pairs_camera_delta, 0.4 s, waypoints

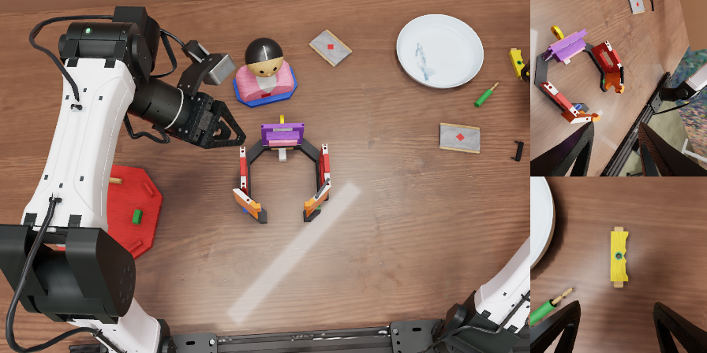R 552 -210 898, -3 -17 98, 99 -11 1, 63. L -52 -61 668, 73 29 61, 57 21 -79, 39. Camera 850, -2 -33 -94

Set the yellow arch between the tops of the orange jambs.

R: position x=+2 y=+0 z=+2 rotation rx=+0.2 ry=-0.5 rz=+0.3 grip=+1 | L: position x=-8 y=+8 z=-3 rotation rx=-16.4 ry=+2.3 rz=-14.8 grip=+1
